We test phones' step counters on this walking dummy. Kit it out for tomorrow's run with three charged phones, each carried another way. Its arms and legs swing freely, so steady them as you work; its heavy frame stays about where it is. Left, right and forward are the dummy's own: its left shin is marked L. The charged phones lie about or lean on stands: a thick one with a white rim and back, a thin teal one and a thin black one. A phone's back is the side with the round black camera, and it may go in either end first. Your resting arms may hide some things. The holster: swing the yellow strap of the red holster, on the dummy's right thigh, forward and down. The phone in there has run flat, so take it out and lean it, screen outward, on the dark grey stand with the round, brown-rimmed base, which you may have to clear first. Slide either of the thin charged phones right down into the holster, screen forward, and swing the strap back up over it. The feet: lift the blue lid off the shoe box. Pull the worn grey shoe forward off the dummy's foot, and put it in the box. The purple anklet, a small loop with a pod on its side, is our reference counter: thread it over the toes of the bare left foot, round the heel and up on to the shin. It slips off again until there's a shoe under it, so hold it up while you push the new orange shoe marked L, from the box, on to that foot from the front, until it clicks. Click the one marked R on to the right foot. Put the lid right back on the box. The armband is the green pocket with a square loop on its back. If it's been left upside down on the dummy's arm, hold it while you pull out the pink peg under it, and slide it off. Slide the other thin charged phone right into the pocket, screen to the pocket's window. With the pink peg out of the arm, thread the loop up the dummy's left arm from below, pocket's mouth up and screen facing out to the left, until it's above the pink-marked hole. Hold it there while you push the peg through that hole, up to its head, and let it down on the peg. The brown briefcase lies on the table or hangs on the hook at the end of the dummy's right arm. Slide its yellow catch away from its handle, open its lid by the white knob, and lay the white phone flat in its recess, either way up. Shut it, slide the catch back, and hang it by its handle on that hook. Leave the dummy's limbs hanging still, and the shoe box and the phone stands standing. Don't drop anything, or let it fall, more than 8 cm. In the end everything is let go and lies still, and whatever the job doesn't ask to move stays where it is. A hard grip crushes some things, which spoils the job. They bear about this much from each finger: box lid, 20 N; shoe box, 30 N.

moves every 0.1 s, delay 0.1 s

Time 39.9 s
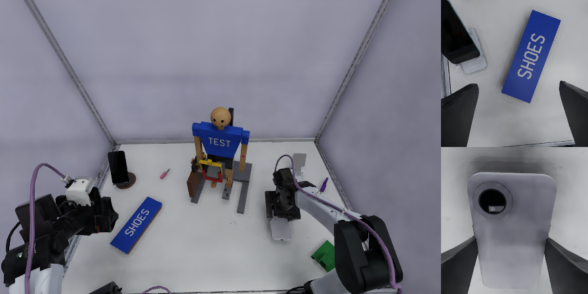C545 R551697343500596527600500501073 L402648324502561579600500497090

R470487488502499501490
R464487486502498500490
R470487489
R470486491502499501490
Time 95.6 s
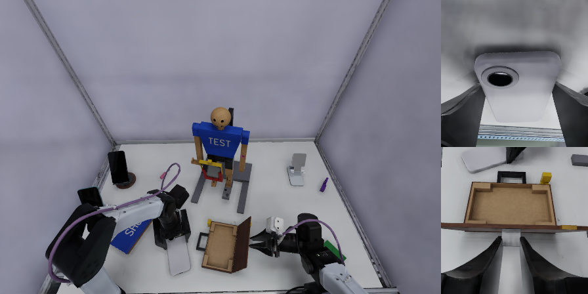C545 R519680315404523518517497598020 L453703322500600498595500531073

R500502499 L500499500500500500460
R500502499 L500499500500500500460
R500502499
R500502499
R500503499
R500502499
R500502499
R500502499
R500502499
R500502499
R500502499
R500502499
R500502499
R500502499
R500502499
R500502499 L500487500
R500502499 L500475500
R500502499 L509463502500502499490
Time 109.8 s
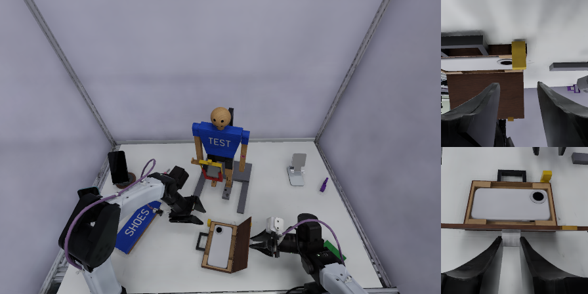C545 R519681315404523518518497598020 L477689341543590492517500599041

hold
hold
hold
hold
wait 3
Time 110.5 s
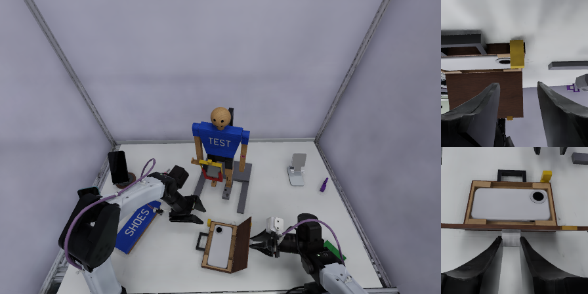C545 R519681315404523518518497598020 L477688342544590493517499599041

L504509499
L507515498
L508518497
L508523494
L507525491497499502500
L506526488496500503500
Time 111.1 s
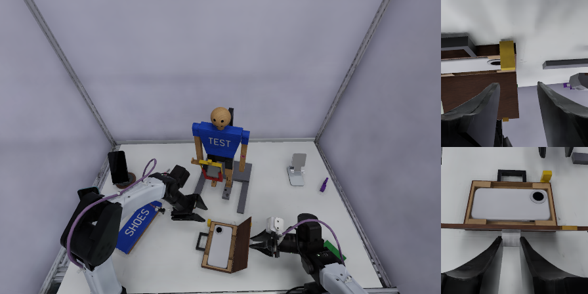C545 R519681315404523518518497598020 L479689344545589496517496599041

L505524489496500503500
L502521490497500503500
L501521489497500503500
L501521488497500503500
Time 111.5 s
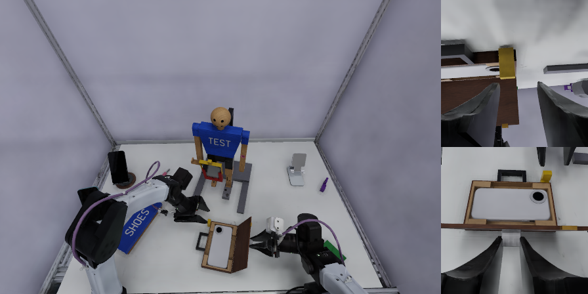C545 R519681315404523518518497598020 L480692344545589496516496599041

L503522488496500503500
L502521489496500503500
L501519489496500503500
L499517488496500503500
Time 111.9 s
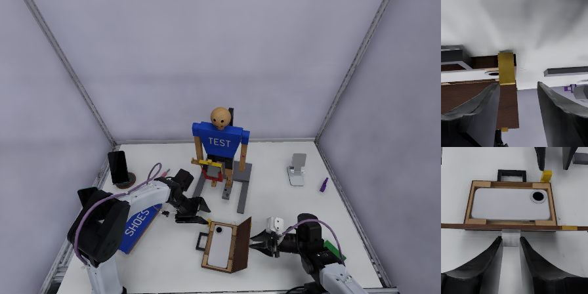C545 R519681315404523518518497598020 L481694344546589496516496599041

L499515488496500503500
L498515487496500504500
L498515487496500504500
L498515487496500504500
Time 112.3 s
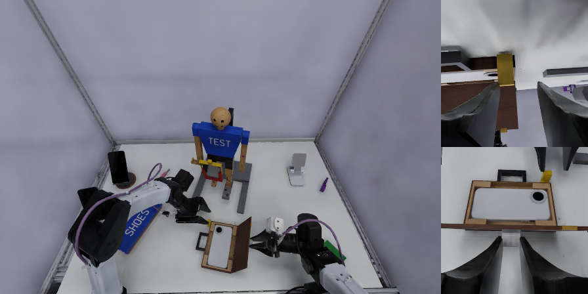C545 R519681315404523518518497598020 L482694344546589497516496599041

L498515488496501504500
L498515488496501504500
L498515488497501504460
L498515488496501504460
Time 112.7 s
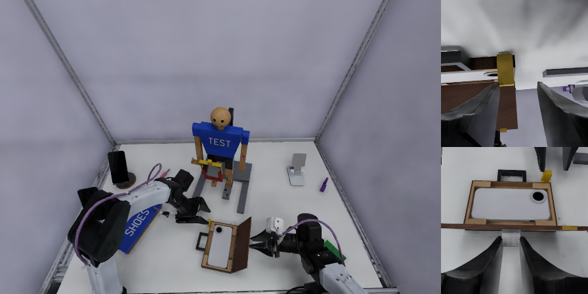C545 R519681315404523518518497598020 L482694344546589496515496599034

L499514489497501503474
L498513494499501504500
L498513494499501505500
L498513494499501504500
L498512494499501504500
L498512494499501504500
L498512494499501504500
L498512494499501504500
L498513494499501504500
L498512494499501504500
L498513494499501504500
L498513494499501504500
L498513494499501504500
L498513494499501504500
L498512494499501504500
L498513494499501504500
L498512494499501504500
L498513494499501504540
L498513494499501504540
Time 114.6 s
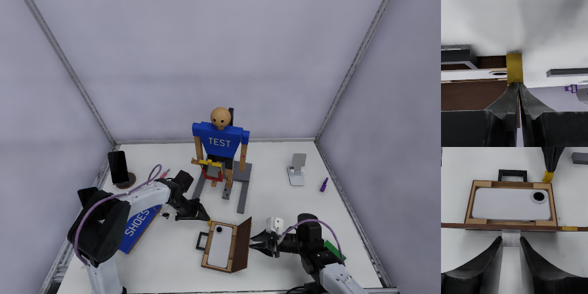C545 R519681315404523518518497598020 L482695343547588494515498599004

L498513494499501504533
L498513491498501504500
L498513490498501504500
L498513490498501504500
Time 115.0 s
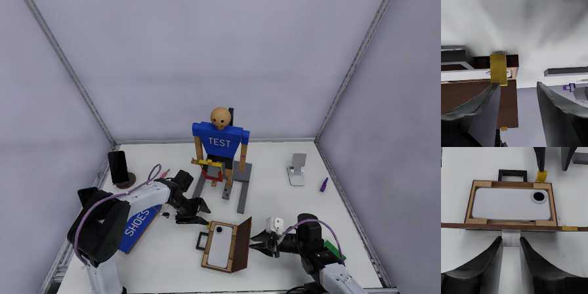C545 R519681315404523518518497598020 L482694344547588496515497599040

L498513490498501504500
L493503491498502504500
L488493492498502504500
L484483492497502505500
L480473494498501504500
L484473497500501503500
L488474502
L493481503503501501500
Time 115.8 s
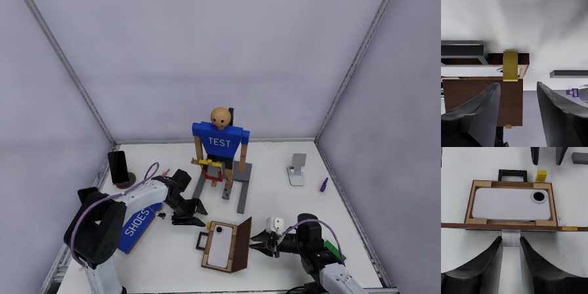C545 R519681315404523518518497598020 L478692341544590492515502599040

L495486502
L496487503
L496487504503502500500
L497489504503501500500
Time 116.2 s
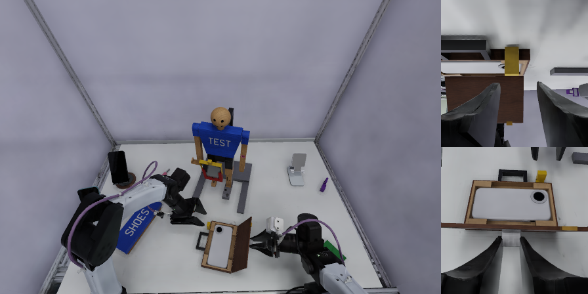C545 R519681315404523518518497598020 L478691341543590491516502599040

L497491502
L498495501
hold
hold
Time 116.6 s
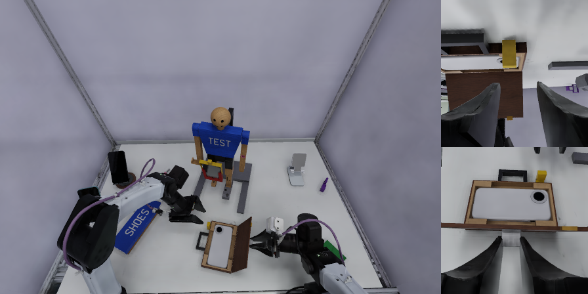C545 R519681315404523518518497598020 L477688341543590493516500599040

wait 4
L504508496500501500500
L507514492
L508517490
L508522489
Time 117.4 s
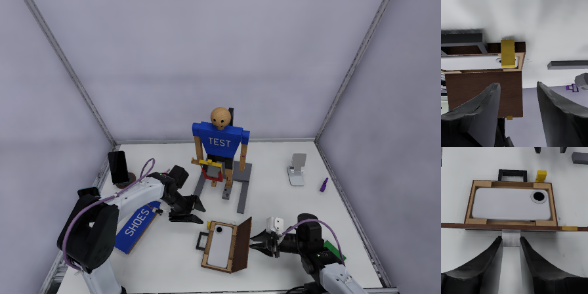C545 R519681315404523518518497598020 L477688342543590494517498599040

L509522489
L509521492
L508521493
L506521493
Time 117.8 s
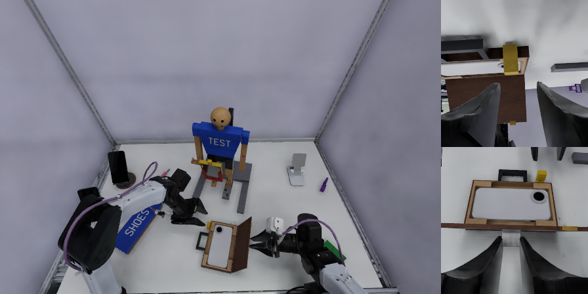C545 R519681315404523518518497598020 L479690341544590495518497598040

L505523492496500501500
L505524492496500501500
L505525491496500501500
L505523489496500501500
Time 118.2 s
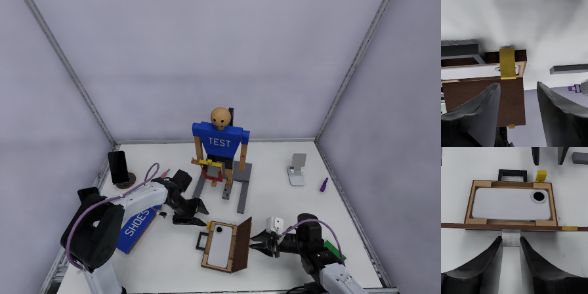C545 R519681315404523518518497598020 L480692341544590496518496598040

L505520490496500501500
L504517490496500501500
L503516491496500502500
L502516490496499502500
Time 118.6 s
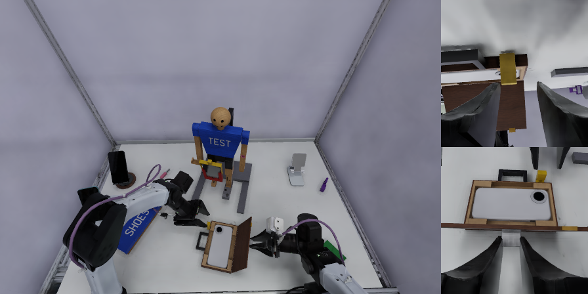C545 R519681315404523518518497598020 L480694341544590496518496598040

L502516490496499502500
L501514491496499501500
L500509495
L500503500
